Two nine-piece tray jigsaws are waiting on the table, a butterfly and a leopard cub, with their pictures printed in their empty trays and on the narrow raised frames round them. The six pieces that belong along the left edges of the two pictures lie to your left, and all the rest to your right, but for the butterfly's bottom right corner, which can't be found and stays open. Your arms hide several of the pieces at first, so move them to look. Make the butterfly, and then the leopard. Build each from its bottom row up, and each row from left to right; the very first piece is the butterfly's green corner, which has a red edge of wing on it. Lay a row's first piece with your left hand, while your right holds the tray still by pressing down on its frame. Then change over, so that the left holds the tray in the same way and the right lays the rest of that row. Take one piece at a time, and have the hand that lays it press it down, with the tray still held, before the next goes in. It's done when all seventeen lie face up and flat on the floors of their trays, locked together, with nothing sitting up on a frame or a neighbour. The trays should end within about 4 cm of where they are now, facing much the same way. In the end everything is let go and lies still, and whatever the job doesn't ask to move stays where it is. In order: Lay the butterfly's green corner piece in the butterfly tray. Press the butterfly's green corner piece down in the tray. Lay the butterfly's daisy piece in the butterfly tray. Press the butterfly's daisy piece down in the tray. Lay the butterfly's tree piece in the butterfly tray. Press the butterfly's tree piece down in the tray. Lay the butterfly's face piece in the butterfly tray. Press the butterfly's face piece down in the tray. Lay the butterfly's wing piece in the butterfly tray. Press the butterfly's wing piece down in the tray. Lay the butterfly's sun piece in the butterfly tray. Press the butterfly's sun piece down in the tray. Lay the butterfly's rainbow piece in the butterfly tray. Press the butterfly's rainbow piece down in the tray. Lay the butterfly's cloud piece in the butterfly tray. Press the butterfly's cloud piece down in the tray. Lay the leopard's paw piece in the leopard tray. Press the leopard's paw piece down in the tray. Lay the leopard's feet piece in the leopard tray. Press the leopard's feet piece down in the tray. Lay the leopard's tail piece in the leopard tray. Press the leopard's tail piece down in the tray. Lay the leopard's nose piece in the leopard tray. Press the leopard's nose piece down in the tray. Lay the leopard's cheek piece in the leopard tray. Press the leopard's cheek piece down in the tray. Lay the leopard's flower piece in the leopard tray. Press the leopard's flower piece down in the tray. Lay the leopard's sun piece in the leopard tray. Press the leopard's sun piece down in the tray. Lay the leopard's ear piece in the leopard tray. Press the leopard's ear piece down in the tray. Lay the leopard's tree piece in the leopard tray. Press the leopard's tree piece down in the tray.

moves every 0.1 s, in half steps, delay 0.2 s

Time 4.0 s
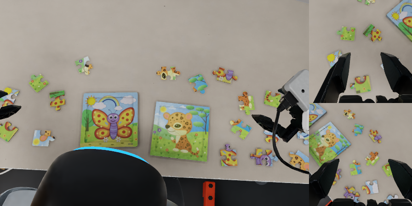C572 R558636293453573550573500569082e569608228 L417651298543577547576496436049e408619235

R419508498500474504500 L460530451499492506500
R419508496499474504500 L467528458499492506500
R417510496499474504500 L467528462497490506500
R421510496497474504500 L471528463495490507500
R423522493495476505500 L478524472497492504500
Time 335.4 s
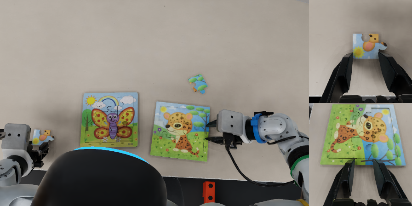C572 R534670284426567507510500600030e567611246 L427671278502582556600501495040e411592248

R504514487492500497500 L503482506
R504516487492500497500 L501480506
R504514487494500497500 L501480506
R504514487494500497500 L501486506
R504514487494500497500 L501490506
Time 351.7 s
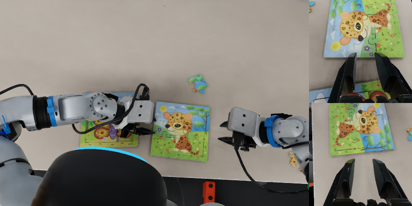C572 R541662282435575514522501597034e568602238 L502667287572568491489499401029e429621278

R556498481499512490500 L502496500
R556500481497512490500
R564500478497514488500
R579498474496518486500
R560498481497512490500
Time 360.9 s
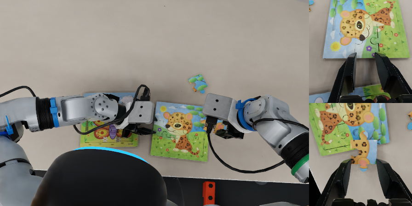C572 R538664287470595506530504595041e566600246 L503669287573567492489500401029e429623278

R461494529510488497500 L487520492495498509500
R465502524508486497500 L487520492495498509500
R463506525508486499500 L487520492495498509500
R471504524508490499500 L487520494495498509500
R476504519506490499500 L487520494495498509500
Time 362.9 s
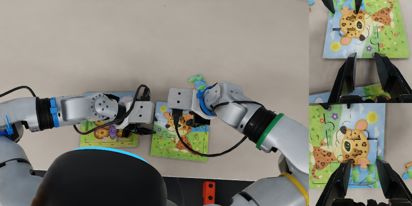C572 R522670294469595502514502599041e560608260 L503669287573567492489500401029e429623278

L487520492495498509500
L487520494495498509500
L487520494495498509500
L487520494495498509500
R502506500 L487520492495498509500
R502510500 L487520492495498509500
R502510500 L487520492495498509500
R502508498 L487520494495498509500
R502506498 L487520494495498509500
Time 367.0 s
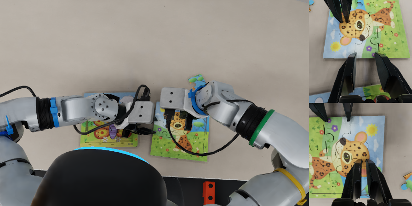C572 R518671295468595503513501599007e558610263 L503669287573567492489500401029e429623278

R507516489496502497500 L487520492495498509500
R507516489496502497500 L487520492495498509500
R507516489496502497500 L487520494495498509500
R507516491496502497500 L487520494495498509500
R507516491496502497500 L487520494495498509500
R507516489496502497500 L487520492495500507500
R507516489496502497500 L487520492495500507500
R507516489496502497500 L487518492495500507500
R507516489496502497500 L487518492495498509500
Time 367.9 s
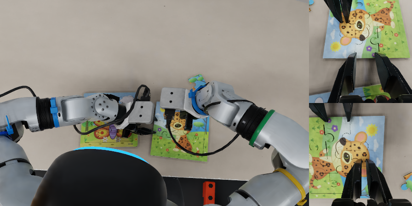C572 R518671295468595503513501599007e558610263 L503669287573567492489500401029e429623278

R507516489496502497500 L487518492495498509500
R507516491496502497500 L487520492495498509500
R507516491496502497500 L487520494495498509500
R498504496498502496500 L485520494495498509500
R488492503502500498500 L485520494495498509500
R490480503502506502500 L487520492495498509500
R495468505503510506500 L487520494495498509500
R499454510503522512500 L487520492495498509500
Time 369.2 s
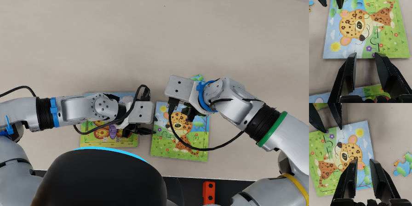C572 R519663298463592512533501594029e560608260 L503669287574567492489500401029e429623278

R521490544512542519500 L487520492495498509500
R523490543514542518500 L487520494495498509500
R522488546516542516500 L485520494495498509500
R522486546516542516500 L485520492495498509500
R524486545518544516500 L487520492495498509500
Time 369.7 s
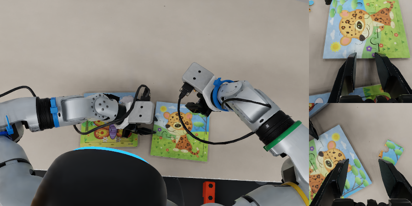C572 R525663306459586530561502579049e563611256 L503669287574567492489500401029e429623278

R523488543518542514500 L487520494495498509500
R514486533513528510500 L485520494495498509500
R509494525513522508500 L485520492495498509500
R506504519511520507500e501526492 L487520492495498509500
R506508517511522507500e499530492 L485520494495498509500
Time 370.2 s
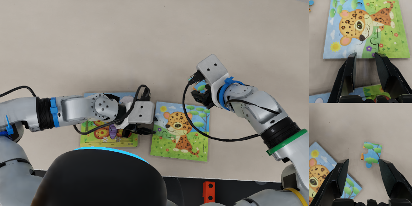C572 R530663313463579549580501560049e564614253 L503669287574567492489500401029e429623278

R502500520511518505500 L485520494495498509500
R506494517510512503500 L487520494495498509500
R499498512509510505500 L487520494495498509500
R501504510508512503500 L487520492495498509500
R501506510508514503500 L487520492495498509500
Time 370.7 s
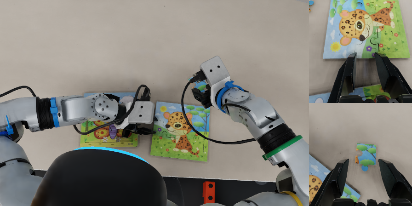C572 R531666316468576557587501549049e564619252 L503669287574567492489500401029e429623278

R497502508506510503500 L487520492495498509500
R497496506504504503500 L485520494495498509500
R497492504 L485520494495498509500
R497492504 L487520492495498509500
R499492504 L487520492495498509500
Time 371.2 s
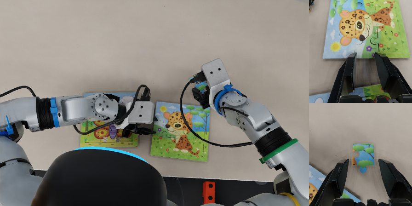C572 R532668317471573561590500543049e563621251 L503669287574567492489500401029e429623278

R499494504 L485520494495498509500
R498494502 L485520492495498509500
R498496502 L485520492495498509500
L487520492495498509500
L487520492495498509500
L485520494495498509500
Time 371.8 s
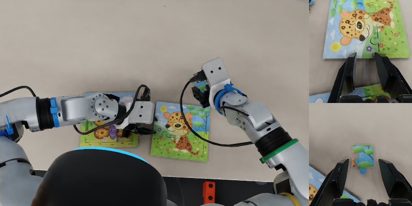C572 R532667317471573562591500542049e563621251 L503669287574567492489500401029e429623278

L485520492495498509500
L485520492495498509500
L485520494495498509500
R500504498 L485520492495498509500
R498508498 L485520494495498509500
R498516498 L485520492495498509500
R498524498 L487520492495498509500
R505532493 L485520494495498509500
R507536489496502497500 L485520494495498509500
R507526491 L485520492495498509500
R503516496 L487520494495498509500
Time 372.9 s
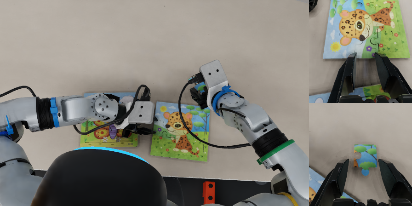C572 R531670317470572562591501542049e563622251 L503669287574567492489500401029e429623278

R505514493496500499486 L487520494495498509500
R505514491496500499486 L485520492495498509500
R503514492496500499491 L487520492495498509500
R501514490 L487520492495498509500
R501514490 L485520494495498509500
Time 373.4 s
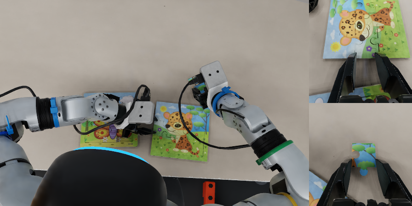C572 R531671317471572563591501542039e563623251 L503669287574567492489500401029e429623278

R501512490 L485520492495498509500
R501500494496498499507 L485520492495498509500
R500488500500498500500 L485520494495498509500
R500476500 L485520494495498509500
R500466502 L485520494495498509500
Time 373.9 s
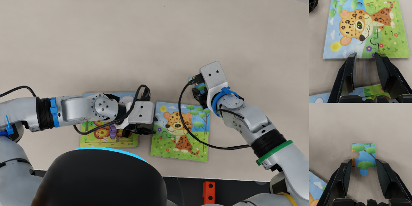C572 R531671317471572563591500542039e563623251 L503669287574567492489500401029e429623278

R499468506 L487520494495498509500
R497472512506502501500 L487520494495498509500
R498478514506502501500 L487520492495498509500
R498480514506502501500 L487520492495498509500
R498480514508502503500 L487520492495498509500
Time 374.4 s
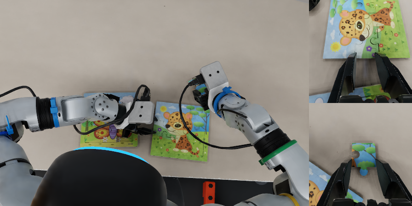C572 R531670315471575560590501543039e563621250 L503669287574567492489500401029e429623278

R500480514508502503500 L485520494495498509500
R499484512506500503500 L485520492495498509500
R501492506 L485520492495498509500
R500494504 L487520492495498509500
R502496502 L485520494495498509500
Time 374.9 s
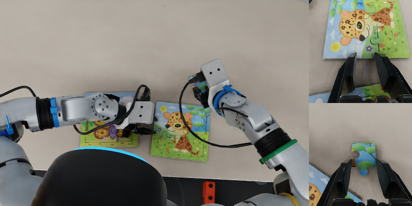C572 R531668317470573562590501543039e563621251 L503669287574567492489500401029e429623278

L485520494495498509500
L485520492495498509500
L487520494495498509500
L487520494495498509500
R498488486500512500500 L485520492495498509500
R496474470500522500500 L487520492495498509500
R491474443500530500500 L487520492495498509500
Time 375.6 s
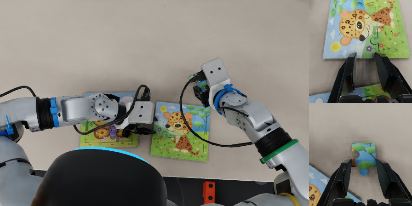C572 R531667317471572563591500542039e564621250 L503669287574567492489500401029e429623278

R485480425498534500500 L485520492495498509500
R483486446500524502500 L485520492495498509500
R484490450502524502500 L485520494495498509500
R490500449500526500500 L487520492495498509500
R489504443500526502500 L485520492495498509500
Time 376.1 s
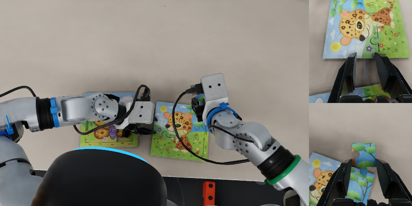C572 R530663306485572567598500522039e566620243 L503669287574567492489500401029e429623278

R491508457500524502500 L485520492495498509500
R494516465500522502500 L485520492495498509500
R494520470500518500500e490540485 L485520492495498509500
R497520472498514498500e488538485 L485520494495498509500
R496514480500512498500 L485520494495498509500
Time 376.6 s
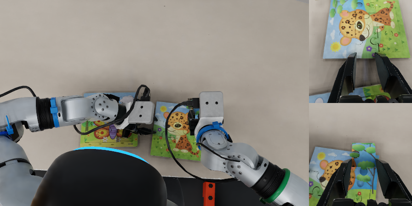C572 R529664297497572569600501503039e566624239 L503669287574567492489500401029e429623278

R499508488502508498500 L485520492495498509500
R496512486500506498500 L485520494495498509500
R498516484498508498500 L485520494495498509500
R494520483498508500500 L485520494495498509500
R494520483498508500500 L487520492495498509500
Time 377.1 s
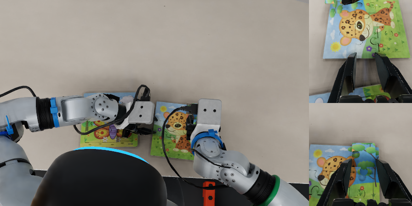C572 R529666295504571570600500494039e564629237 L503669287574567492489500401029e429623278

R494514487 L487520492495498509500
R497510488 L485520492495498509500
R497510488 L485520494495498509500
R495508489 L485520494495498509500
R495508491 L485520492495498509500
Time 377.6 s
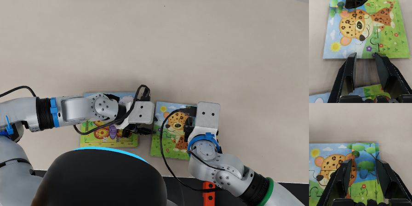C572 R529668294508571570599501488039e563632236 L503669287574567492489500401029e429623278

R495508489 L487520492495498509500
R495506493 L485520494495498509500
R495504495 L485520492495498509500
L485520492495498509500
L485520494495498509500
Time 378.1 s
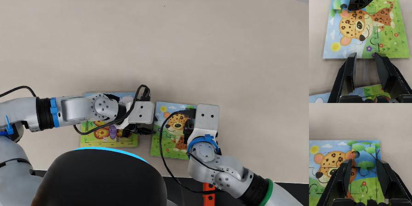C572 R529669292507572569599500489039e563632235 L503669287574567492489500401029e429623278

L485520494495498509500
L485520492495498509500
L485520494495498509500
R502502500 L485520492495498509500
R502506500 L485520494495498509500
R502504502 L485520494495498509500
R502504502 L485520492495498509500
L487520492495498509500
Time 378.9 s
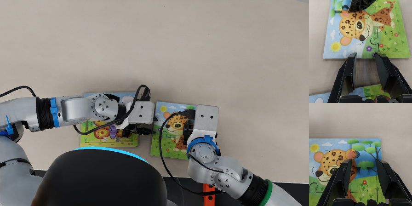C572 R528669292507572569599500489039e563632235 L503669287574567492489500401029e429623278

L485520494495498509500
L485520494495498509500
L485520492495498509500
L487520494495498509500
L485520494495498509500
L485520492495498509500
L487520492495498509500
L485520494495498509500
L485520494495498509500
L485520492495498509500
R500500500500500500514 L485520492495498509500
R500500500500500500510 L485520494495498509500
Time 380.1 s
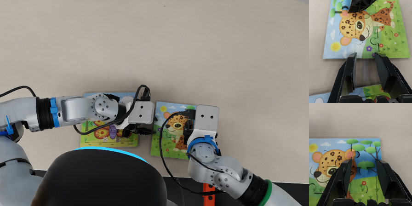C572 R529670292507572569599500489039e563633235 L503669287574567492489500401029e429623278

R500500500500500500505 L485520494495498509500
L485520494495498509500
L487520494495498509500
L487520492495498509500
R500490500 L487520492495498509500
R500482500 L487520492495498509500
R501484508498500500460 L485520494495498509500
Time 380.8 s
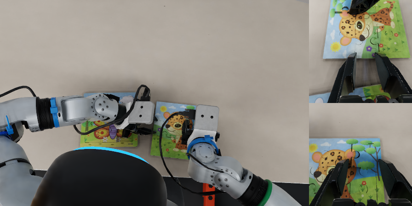C572 R529670292507572569599500489049e563632235 L503669287574567492489500401029e429623278

R502492518500500500460 L485520494495498509500
R504504518500500500473 L485520492495498509500
R504512514498502500492 L487520492495498509500
R503512508 L485520494495498509500
R502512504 L485520492495498509500
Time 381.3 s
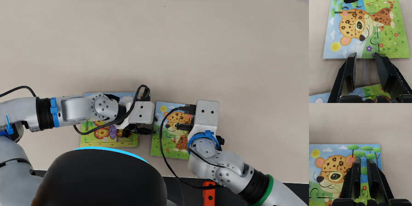C572 R529668295507572569599501489008e563632237 L503669287574567492489500401029e429623278

R502514498 L485520492495498509500
R501516494496500499500 L485520494495498509500
R501514492 L485520494495498509500
R503516490494498499500 L485520494495498509500
R502518486492498499500 L487520494495498509500
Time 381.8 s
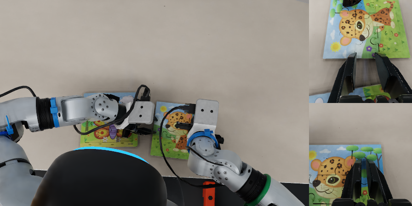C572 R529670296508572569599500489007e562633237 L503669287574567492489500401029e429623278

R502520484490498499500 L485520494495498509500
R502522480490500499500 L485520492495498509500
R502522482490500497500 L487520492495498509500
R502520484490500497500 L487520494495498509500
R502520484490498497500 L485520494495498509500
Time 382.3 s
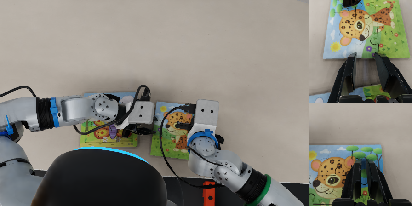C572 R529670296507572569599501489007e562633237 L503669287574567492489500401029e429623278

R500520482490498499500 L485520492495498509500
R502520482490498499500 L487520492495498509500
R502520484490498499500 L485520492495498509500
R502520484490498499500 L485520492495498509500
R502520482490500497500 L485520494495498509500
R502520482490500497500 L485520494495498509500
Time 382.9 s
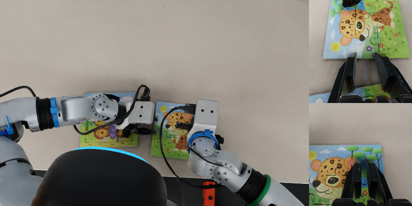C572 R529670296507572569599501489007e562633237 L503669287574567492489500401029e429623278

R502520482490500497500 L485520494495498509500
R502520484490498499500 L485520494495498509500
R502520484490498499500 L487520492495498509500
R502520484490498499500 L487520492495498509500
R502520482490498497500 L485520494495498509500
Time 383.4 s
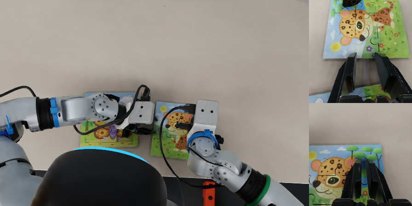C572 R529670296507572569599501488007e562633237 L503669287574567492489500401029e429623278

R502520482490498497500 L485520494495498509500
R500504496494500499500 L485520492495498509500
R497488508500500498500 L485520492495498509500
R497478506500494500500 L485520494495498509500
R499468504502490500500 L485520492495498509500
R506458499502476500500 L498504498497500504500
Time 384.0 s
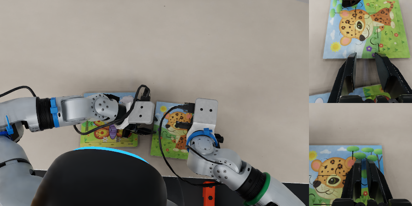C572 R528670296507572569599500490007e563632238 L503669287574567492489500401029e429623278

R506452497502462502500 L508486503498500500500
R516450496504454501540 L506474503
R513452494505452505540 L504464503500496496500
R516448496505452505540 L482450504499492494500
R516440500506452503540 L459446507499488494500
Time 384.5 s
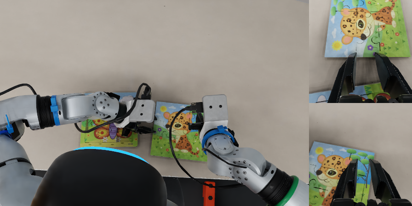C572 R532662295493572569599499512029e567618235 L502668288572569492490499401029e429621278

R517452506508458503531 L439450512499488494540
R513470508509464505515 L438456508499492492540
R513482510511468505500 L436460508499494492538
R513488510508478501500 L462470505501496494519
R517492506506480501500 L460470505501496494508
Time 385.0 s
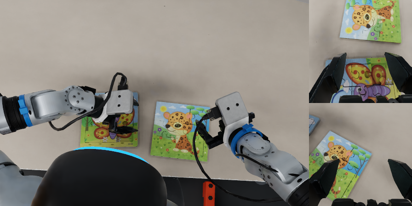C572 R535655293468571563590502543081e567598229 L489660291572569499499499400068e420613272

R518496502504478501500 L452468506499496492500
R526498501504474500500 L429464515501490494500
R520498502504482500500 L459472511501494494500
R522498501502480498500 L455482514501494494500
R522498499502476500500 L445490513499494494500
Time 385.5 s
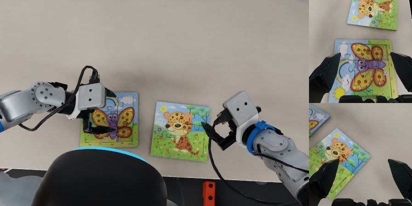C572 R537654293455567559580502560081e567596229 L477655293573568503505499400081e413606263

R526498501504472500500 L424492521501490496500
R528496501504472500500 L422492522503490496500
R527494503504472498500 L424494519503490496500
R527494503504474498500e508540499 L430494519501490496500
R523496503504482498500e506532499 L447494515501492496500
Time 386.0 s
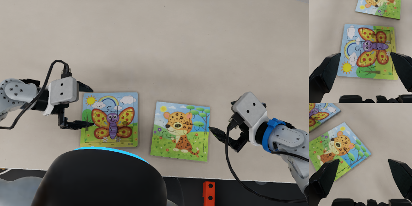C572 R540654291442566549566503575081e568601229 L463654296574567507511499401081e411601257

R523494503504484498500 L455494514501492496500
R521492504504484498500 L461496511502492498500
R517492504504484500500 L463496511502490498500
R516498502500486498500 L469496510502492498500
R514496502500490500500 L473496507502492498500
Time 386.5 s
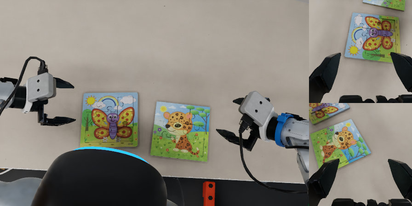C572 R543654291435565539552501585081e569608230 L452653298575566511515499401081e411600255

R514496502500492500500 L477496507502494498500
R512496501 L482496504
R508494503502494500500 L483496506500494500500
R508494503504490500500 L483498506500492498500
R511494505504488500500 L479498507500492498500
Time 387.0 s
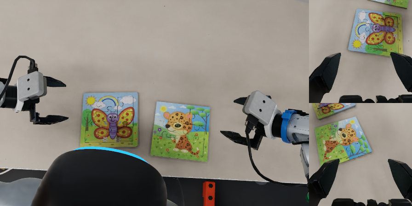C572 R544654290431565533544502590081e569611232 L448653299575565513518499402081e410600255

R511496505502494500500 L483498506502494500500
R508494503 L490496503
R506494503 L494498501
R507492505 L494498501
R507492505 L494498503
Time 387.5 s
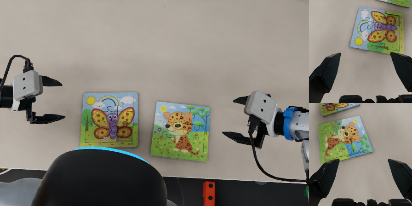C572 R544654290429565528538501592081e569613233 L446653300575565515521499402081e410600255

R505492505 L496498502
R502492504 L496498500
R500494504
R500496502
hold
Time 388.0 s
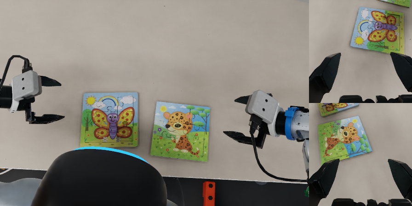C572 R545654291429564529539501592081e569613233 L446653300575565516521499402081e410600255

hold
hold
hold
hold
hold
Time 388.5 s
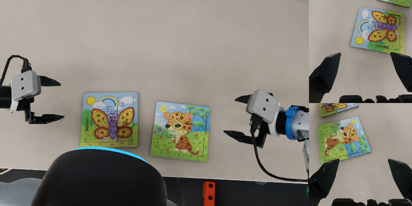C572 R545653291429564530539501592081e569613233 L445653300575565516522499402081e410600254

hold
hold
hold
hold
hold
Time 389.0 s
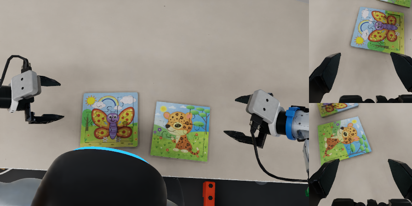C572 R545654291429564530539501592081e569613233 L445653300574565516522499402081e410600254

hold
hold
hold
hold
hold
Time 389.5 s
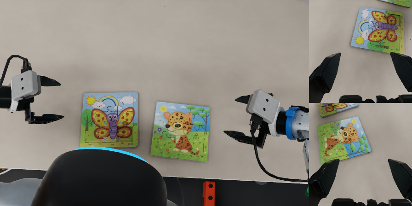C572 R545654291429564530539501592081e569613233 L445653300574565516522499402081e410600254

done
